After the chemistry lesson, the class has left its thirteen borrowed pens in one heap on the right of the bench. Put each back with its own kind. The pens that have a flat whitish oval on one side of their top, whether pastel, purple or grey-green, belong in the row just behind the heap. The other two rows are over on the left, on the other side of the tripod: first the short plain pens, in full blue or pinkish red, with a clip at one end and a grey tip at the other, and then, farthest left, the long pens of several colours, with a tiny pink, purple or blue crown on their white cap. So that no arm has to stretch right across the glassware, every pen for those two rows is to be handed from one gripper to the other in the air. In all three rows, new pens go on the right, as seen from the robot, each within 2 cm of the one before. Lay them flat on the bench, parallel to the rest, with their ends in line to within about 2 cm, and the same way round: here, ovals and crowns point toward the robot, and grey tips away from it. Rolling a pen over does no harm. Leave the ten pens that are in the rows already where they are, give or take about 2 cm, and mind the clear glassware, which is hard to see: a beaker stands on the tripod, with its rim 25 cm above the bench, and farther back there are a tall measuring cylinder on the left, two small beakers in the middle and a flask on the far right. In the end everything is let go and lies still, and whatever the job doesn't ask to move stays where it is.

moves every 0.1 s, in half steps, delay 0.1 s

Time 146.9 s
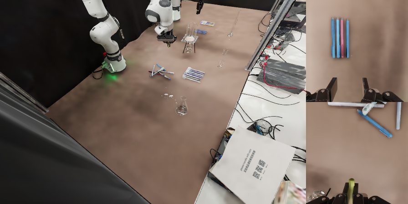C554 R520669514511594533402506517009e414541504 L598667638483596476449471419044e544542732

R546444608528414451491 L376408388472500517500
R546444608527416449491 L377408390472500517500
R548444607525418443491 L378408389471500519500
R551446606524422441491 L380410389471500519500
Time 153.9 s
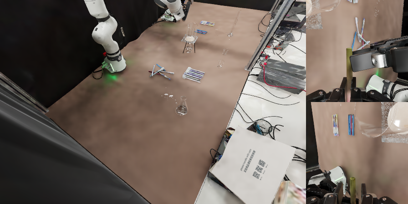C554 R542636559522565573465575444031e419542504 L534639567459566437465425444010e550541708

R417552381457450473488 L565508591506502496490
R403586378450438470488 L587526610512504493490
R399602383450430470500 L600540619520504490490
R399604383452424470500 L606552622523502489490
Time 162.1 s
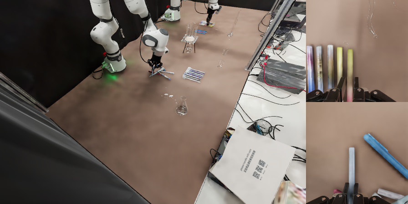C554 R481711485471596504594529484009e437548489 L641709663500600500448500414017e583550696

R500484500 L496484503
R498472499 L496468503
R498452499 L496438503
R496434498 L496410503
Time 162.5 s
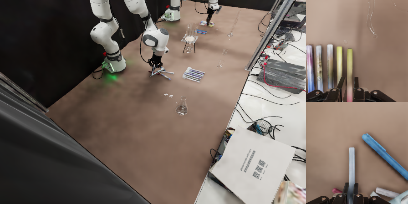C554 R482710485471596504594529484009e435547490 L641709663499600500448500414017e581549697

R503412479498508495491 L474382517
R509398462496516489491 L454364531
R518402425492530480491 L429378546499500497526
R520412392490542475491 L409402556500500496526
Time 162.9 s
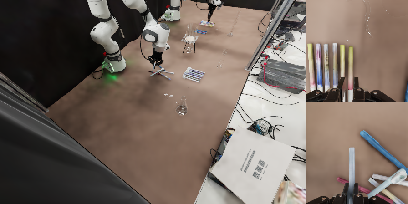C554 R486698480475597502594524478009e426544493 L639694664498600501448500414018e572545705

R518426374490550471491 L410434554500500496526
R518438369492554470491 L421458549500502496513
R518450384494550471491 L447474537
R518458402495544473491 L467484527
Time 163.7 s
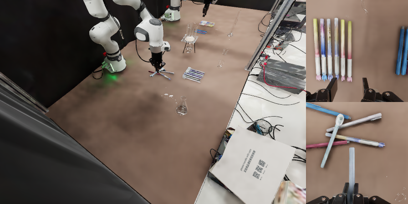C554 R493684450498600499581501442009e415541493 L628687670499600500448500415044e557541718

R502492496502506496491 L491488514
R501494498 L493488510
R501494498 L495490506
R501494498 L496494503
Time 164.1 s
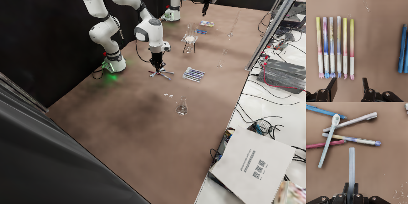C554 R493684450499600499580500440009e414541493 L627686671500600501448501415044e555541719

R499494497
R498496499
L504504497
L504504497
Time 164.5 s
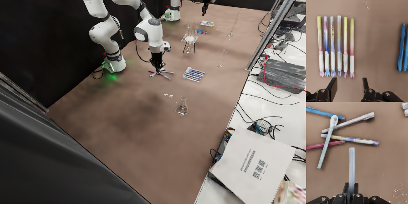C554 R493683449500600500579500438009e414541493 L626685672500600500448500415044e554540721

R498500504 L504504497
R496502503 L504504497
R496502503 L504504497
R497502501 L504504497
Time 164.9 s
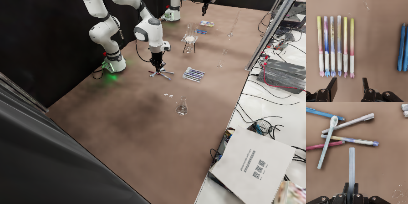C554 R494683449500600500579500439009e414541494 L626685672500600500448500415044e554540721

R496502503 L504504497
R496502503 L504504497
R496502503 L504504497
L504504497
L504504497
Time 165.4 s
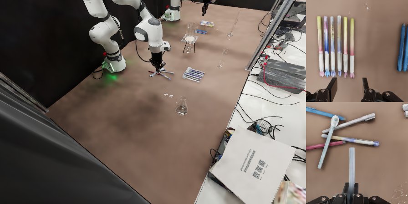C554 R493683449500600500580500440009e414541494 L626685672500600500448500415044e554540721

L504504497
L504504497
hold
hold
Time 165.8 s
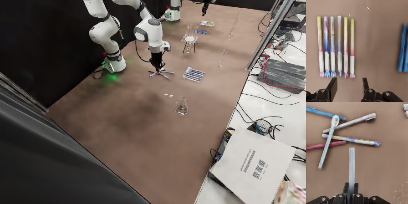C554 R493683450500600500580500440009e414541494 L627686672500600501448501415044e555540720

hold
hold
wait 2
R519502498499512497491
R539506497499524497491
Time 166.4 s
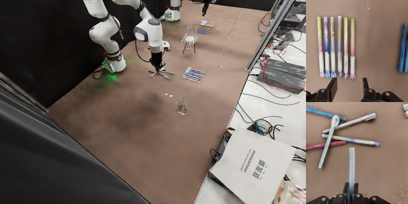C554 R493683450500600500579500439009e414541494 L627686671500600501448501415044e555540720

R579512493497548496491
R613518492497568496491
R650530488500584496491
R673544481500594496491
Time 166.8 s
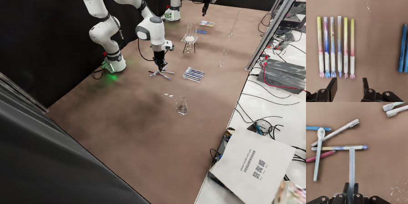C554 R503681450504600498559496419009e419542492 L627686671500600501448501415044e555540720

R687556476502598496491
R690562473502602496491
R690564473503602495491
R689564471501602494491
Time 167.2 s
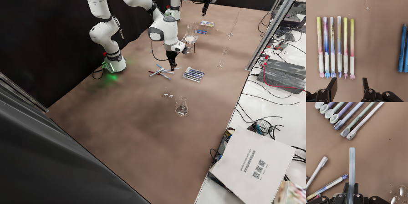C554 R531684450508600498504498400009e435549485 L627686671500600501448501415044e555540720

R682570467501600494491
R677574467500596496491
R643598469499576497491
R611618471497558501491
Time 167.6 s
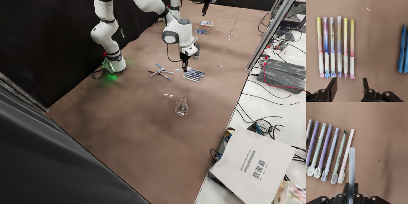C554 R551689448512599497463501407009e449557482 L627686671500600501448501415044e555540720

R569618476498534504491
R546608478496520503491
R529578481496510503491
R521550484495508502491
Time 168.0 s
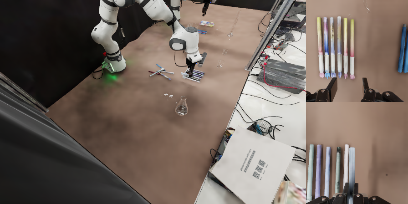C554 R558701447510599496451502413009e459566480 L627686671500600501448501415044e555540720

R518532486495506502491
R516526490495506502491
R513528491495504502491
R511528492495504502491
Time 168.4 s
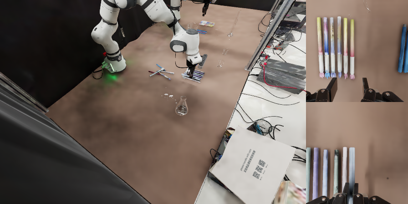C554 R559702446511599496450502413009e461568480 L627686671500600501448501415044e555540720

R511528492
R511524492
R508516493
R505506494
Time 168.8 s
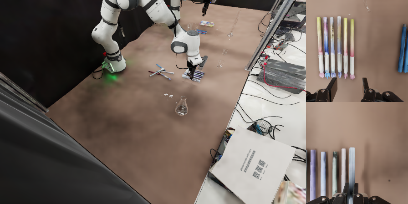C554 R560706446510599494449500414009e463570481 L627686671500600501448501415044e555540720

R500498496
R499494497
R496494500
R495494502
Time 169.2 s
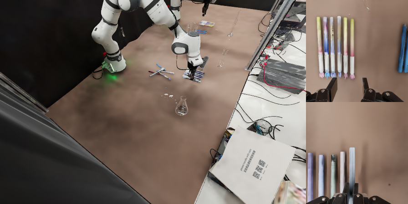C554 R561706445510599493449499414009e464571480 L627686671500600501448501415044e555540720

R495496502
R495496502
R495496502
R495496502
R495496502
R495496502
R495496502
R495496502
R495496502
R492498503
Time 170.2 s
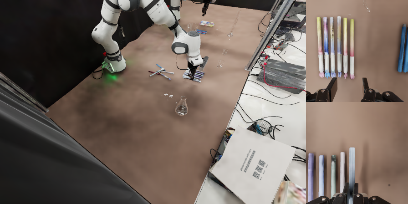C554 R561706445510599493449499414009e463570480 L627686671500600501448501415044e555540720

R492500503
R494500504
R496500503
hold
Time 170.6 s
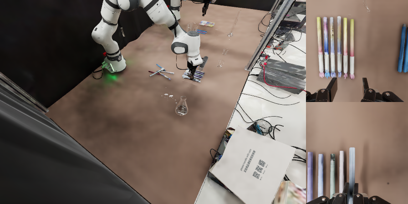C554 R560705445510599493449499414009e463570480 L627686671500600501448501415044e555540720

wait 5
R497506501
R495512502
R496516503
R499520502
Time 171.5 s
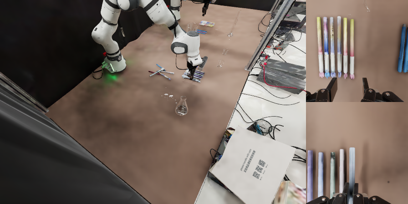C554 R559706446509599494449499414009e463570480 L627686671500600501448501415044e555540720

R503520499
R508520497
R509520495
R511520496
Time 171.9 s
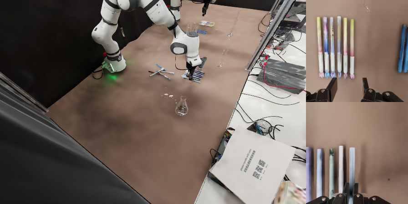C554 R558707446508599494449499414009e463570480 L627686671500600501448501415044e555540720

R512520494
R512522494
R513520495
R513520495
R513520495499498497514
R513520495499500497508
R512518494501500498508
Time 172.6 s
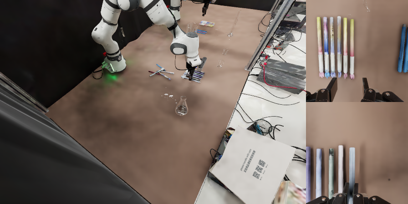C554 R558708446509599494449499414016e463570480 L627686671500600501448501415044e555540720

R511512496
R511506496
R512498497
R510496498
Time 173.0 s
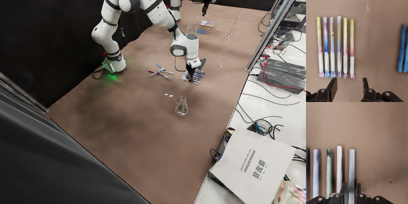C554 R559710445510599494449500414017e464572480 L627686671500600501448501415044e555540720

R504496500
hold
R496500503
R495502502
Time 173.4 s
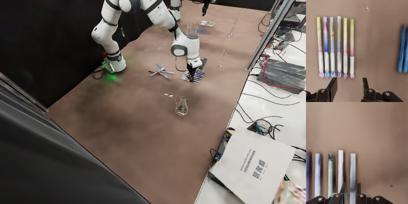C554 R560710445510599494449500414017e464572479 L627686671500600501448501415044e555540720

R495502502
R496482503
R497464501
R494428504500502500500
R488396507500506500500
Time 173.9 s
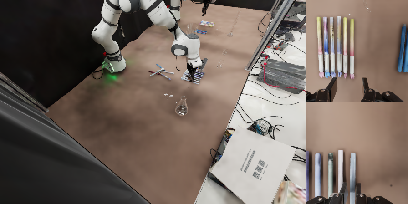C554 R561708445510599494449500414017e463571480 L627686671500600501448501415044e555540720

R453386524504534500500
R418388543509564500500
R383422559511588501519
R360454570511598501519
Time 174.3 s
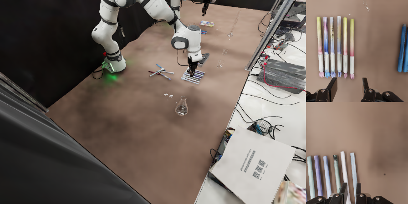C554 R557694447509599495430502428017e457563483 L627686671500600501448501415044e555540720

R349476574511604501519
R349486574511606501507
R354488570510606498500
R358486570508606497500
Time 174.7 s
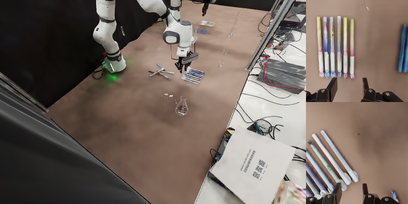C554 R538694456503600496404502473036e448554490 L627686671500600501448501415044e555540720

R361484569506608496500
R363482570506608496500
R363482570506606496500
R362482567504604495500
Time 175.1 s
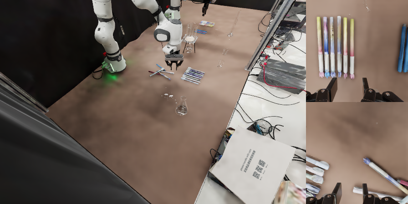C554 R521694465500600498404500527036e438548493 L627686671500600501448501415044e555540720

R362484565504604497500
R362486565502604496500
R378510561502590496500
R394532554503576495500
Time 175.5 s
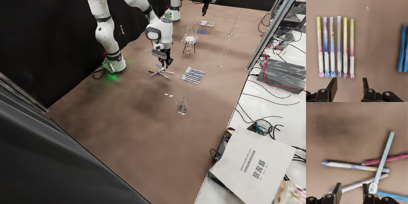C554 R504694473497600499431498572036e428544494 L627686671500600501448501415044e555540720

R426544540503550495500
R451548528501530494500
R473532518500516496500
R487522514502510496500
